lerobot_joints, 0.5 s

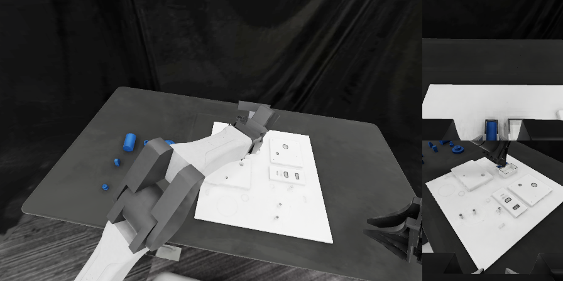R joints -38 94 67 -65 -54 -91, 287 -334 116, 48 64 -59, 79 -61 -2, 30. L joints -33 144 118 -17 -26 -22, 555 -39 26, 78 1 -62, 1 -100 0, 22. Camera 128 34 548, 61 6 -79, 17 -98 5
{"right_j1.pos": -38.2, "right_j2.pos": 93.9, "right_j3.pos": 67.0, "right_j4.pos": -64.9, "right_j5.pos": -53.7, "right_j6.pos": -90.6, "right_grip.pos": 40, "left_j1.pos": -32.9, "left_j2.pos": 144.4, "left_j3.pos": 117.7, "left_j4.pos": -17.1, "left_j5.pos": -25.7, "left_j6.pos": -22.5, "left_grip.pos": 30}

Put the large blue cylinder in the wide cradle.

{"right_j1.pos": -38.2, "right_j2.pos": 93.9, "right_j3.pos": 67.0, "right_j4.pos": -64.9, "right_j5.pos": -53.7, "right_j6.pos": -90.6, "right_grip.pos": 40, "left_j1.pos": -30.3, "left_j2.pos": 130.9, "left_j3.pos": 108.3, "left_j4.pos": -20.7, "left_j5.pos": -24.6, "left_j6.pos": -21.3, "left_grip.pos": 31}
